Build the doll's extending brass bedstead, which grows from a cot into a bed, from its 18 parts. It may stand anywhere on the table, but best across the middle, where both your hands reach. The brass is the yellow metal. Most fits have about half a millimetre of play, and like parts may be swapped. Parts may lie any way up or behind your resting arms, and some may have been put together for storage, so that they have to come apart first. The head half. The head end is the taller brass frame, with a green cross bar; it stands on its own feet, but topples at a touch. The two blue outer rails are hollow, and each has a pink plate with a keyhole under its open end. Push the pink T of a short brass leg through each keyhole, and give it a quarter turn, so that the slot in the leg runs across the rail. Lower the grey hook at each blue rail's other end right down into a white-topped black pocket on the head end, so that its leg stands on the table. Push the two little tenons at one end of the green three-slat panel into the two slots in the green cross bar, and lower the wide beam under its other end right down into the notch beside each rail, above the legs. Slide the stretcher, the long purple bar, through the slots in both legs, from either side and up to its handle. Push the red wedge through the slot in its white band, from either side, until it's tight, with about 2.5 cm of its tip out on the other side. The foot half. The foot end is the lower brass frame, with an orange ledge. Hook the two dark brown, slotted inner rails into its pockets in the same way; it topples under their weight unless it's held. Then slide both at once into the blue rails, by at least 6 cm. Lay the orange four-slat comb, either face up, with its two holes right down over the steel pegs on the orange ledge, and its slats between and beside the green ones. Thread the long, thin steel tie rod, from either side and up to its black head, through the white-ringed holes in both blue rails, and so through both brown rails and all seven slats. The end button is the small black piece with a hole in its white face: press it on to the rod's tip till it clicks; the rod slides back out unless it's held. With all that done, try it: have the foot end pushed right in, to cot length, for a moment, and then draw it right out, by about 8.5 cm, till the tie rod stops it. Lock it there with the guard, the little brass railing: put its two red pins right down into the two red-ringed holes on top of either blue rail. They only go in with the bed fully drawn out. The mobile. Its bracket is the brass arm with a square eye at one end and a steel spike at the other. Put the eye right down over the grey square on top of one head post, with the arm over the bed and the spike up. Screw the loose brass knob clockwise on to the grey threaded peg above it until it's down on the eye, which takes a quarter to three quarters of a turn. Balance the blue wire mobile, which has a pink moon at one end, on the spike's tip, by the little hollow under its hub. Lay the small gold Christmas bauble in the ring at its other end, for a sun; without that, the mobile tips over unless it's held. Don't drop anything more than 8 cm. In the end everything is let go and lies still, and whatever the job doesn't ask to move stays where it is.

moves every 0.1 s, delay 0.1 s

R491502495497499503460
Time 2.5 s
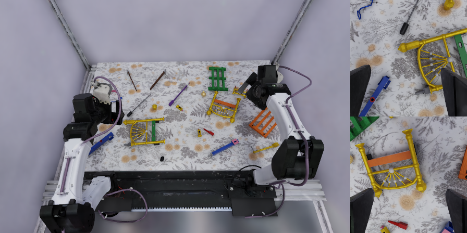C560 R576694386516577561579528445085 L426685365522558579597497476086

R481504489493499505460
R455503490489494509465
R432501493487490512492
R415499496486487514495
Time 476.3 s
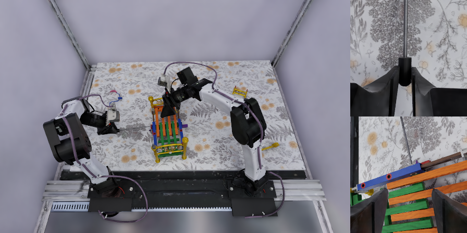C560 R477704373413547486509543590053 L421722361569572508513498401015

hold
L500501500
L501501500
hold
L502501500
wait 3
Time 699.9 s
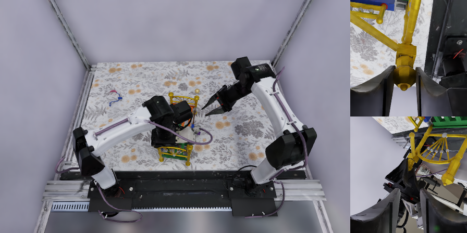C560 R521669354434575499556549433025 L475689328500600499498499400025

L499502499
L499502499
L499502500
L499502500
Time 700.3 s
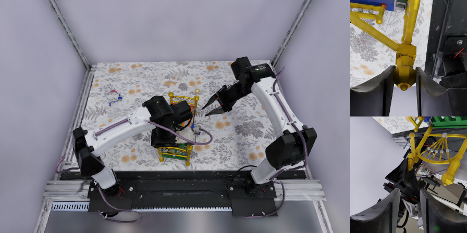C560 R521669354434575499556549433025 L475689328500600499498499400025

L500502500
L500502500500502501508
L500502500500504501500
L499502500500512501500
L499502500500518501500
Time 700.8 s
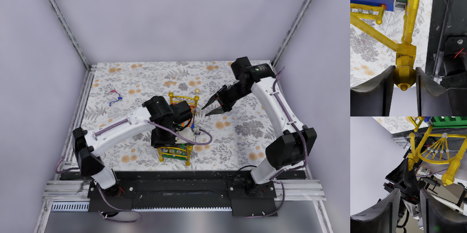C560 R521669354434575499556549433025 L475689328500600499495499400025

L499502500500524501500
L499502500500527502500
L499502500500528502500
L499502500500529502500
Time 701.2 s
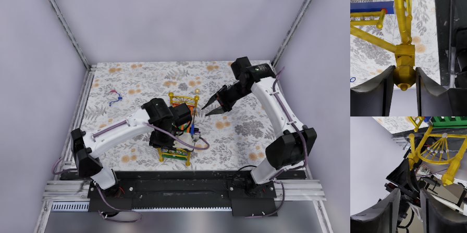C560 R521669354434575499556549433025 L475689328500600499472499404025

L499501500500529501500
L499501500500529501500
L499501499500530501500
L499501499500530502500
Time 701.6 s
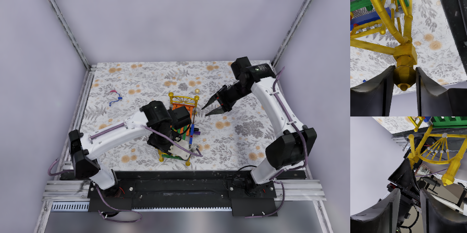C560 R521669354434575499556549433025 L475689328500600500447500415025

L499501499500528502500
L499501499500525502500
L499501500500518501500
L499501500500512501500
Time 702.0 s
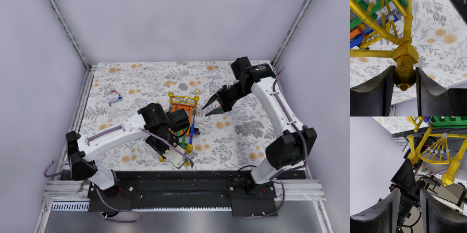C560 R521669354434575499556549433025 L475689328499600501428500431025

L499501500500507501500
L499500500500504501500
hold
hold
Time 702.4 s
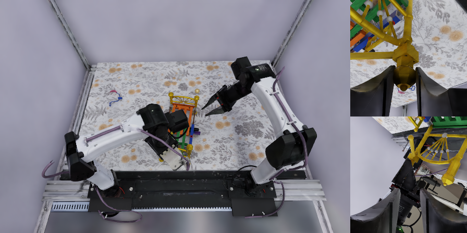C560 R521669354434575499556549433025 L475689328499600501424500435025

hold
L499501499499501501500
L499500499500502501500
L499500499500508501500
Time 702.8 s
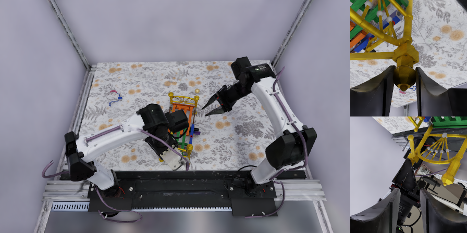C560 R521669354434575499556549433025 L475689328499600501423500436025

L498500499500512501500
L498500499500517501500
L499500499500519501500
L499500499500518501500
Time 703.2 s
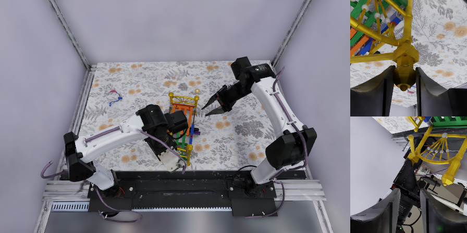C560 R521669354434575499556549433025 L475689328499600502415500448025

L499500499500516501500
L499500499499511501500
L499500499499507500500
L499500499499505500500
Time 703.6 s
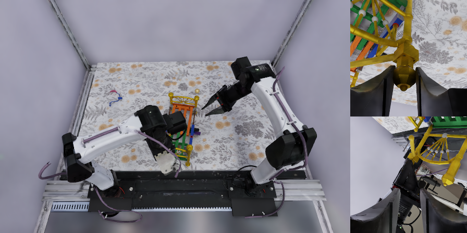C560 R521669354434575499556549433025 L475689328499600502410499455025

L499500499499504500500
hold
hold
hold
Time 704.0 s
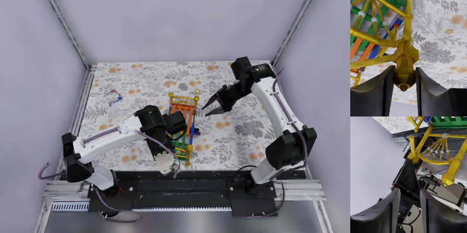C560 R521669354434575499556549433025 L475689328498600502409499458025

hold
hold
hold
hold
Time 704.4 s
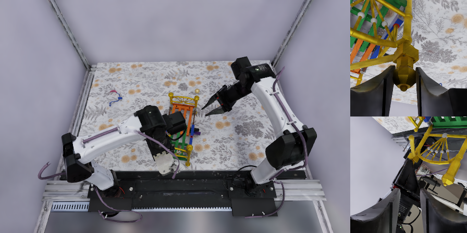C560 R521669354434575499556549433025 L475689328498600502409499459025

hold
L500500499500499500519
L500500499500499500519
L500499499500498500515
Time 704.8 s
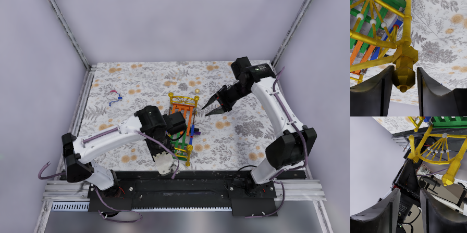C560 R521669354434575499556549433025 L474690328497600500408498460043

L501497501
L501497502
L501497502
L501497502
L501497502
L502497502
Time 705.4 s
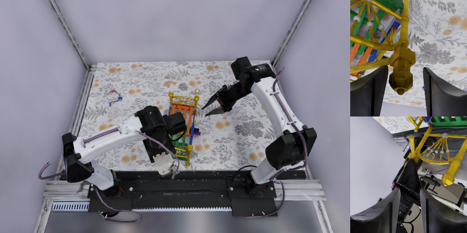C560 R521669354434575499556549433025 L474690327497600500409497459043

L502497502
L502497502
L502497502
L501498502
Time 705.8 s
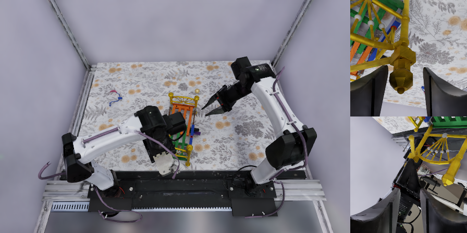C560 R521669354434575499556549433025 L474690328498600500409498458043

hold
hold
hold
R500500507507495501524 L498497500
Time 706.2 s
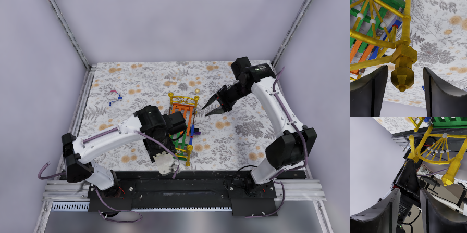C560 R521669354434575499556549433025 L474689328498600501409499458043

R499500513515491503524 L496495499500501502500
R500504527527484505518 L498485500502500499500
R501507541536480506500 L501477501504500495500
R504512552542477506500 L501471503506499491500
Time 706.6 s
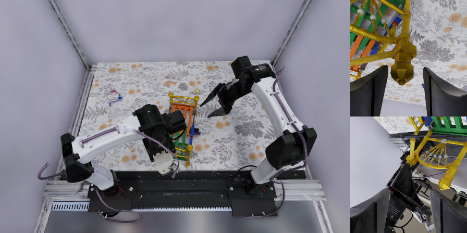C560 R522670358431573506562562452049 L475685329501600503409502458043

R505516558544476506500 L499468502508499489500
R506518561547475505500 L489470512511492489500
R507518561548474504500 L481472522513486489500
R509519562550475502500 L468483538511479494500
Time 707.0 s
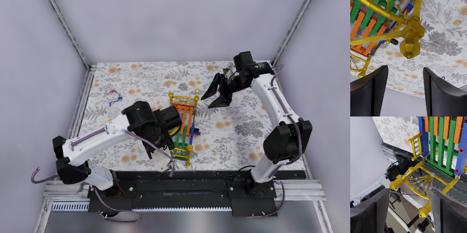C560 R524676371427566517565575487049 L473677330509599511411513455043

R510522562550475500500 L460493552509475499500
R512524563551476498500 L455504562505474505500
R513526563551477497500 L455512565502476508500
R515529563552478495500 L459518568499479509486
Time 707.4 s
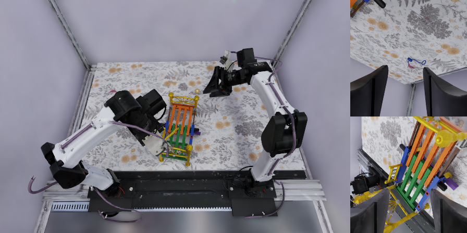C560 R528683387423558528564570532049 L458676346502598518429515431043

R517531564552479494500 L462521571498481509486
R519533564554480492500 L465523574500482507489
R519534565555480491500 L466525575502482505500
R521540562555482490500 L466528573504482505500
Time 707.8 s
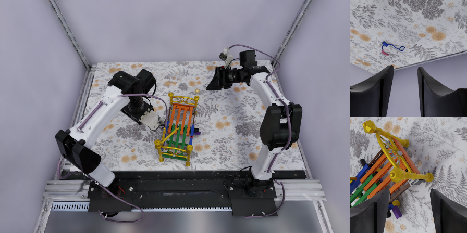C560 R534694403421549537559544567049 L445684366489599512447504415030

R521544561555483489500 L465530572505482505500
R520560546546486490500 L465534570505481505500
R518571533538489492500 L466537569505480505500
R512568514524492495500 L467541566505478506500
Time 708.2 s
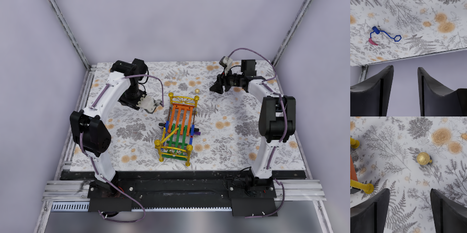C560 R541713416420541545552510585049 L434694386481598509465501406030

R507559502513494497500 L468544563505477506500
R502530501510496499500 L470548561505477506500
R500508504509496500500 L472550560504477506500
R500498505508497501500 L477552556504482505500
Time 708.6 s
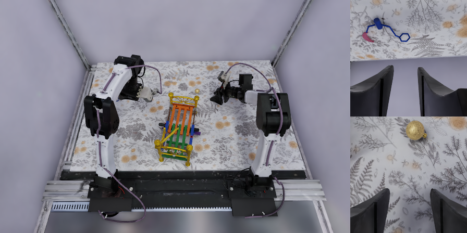C560 R543729415420541544550504587049 L425709404474596504486501401030

R500498504506497501500 L481554551504486504500
R500500503505498501500 L486540530502492503500
R500500503504498501500 L490524519502495502500
R500501502503499501500 L494508510503497501500
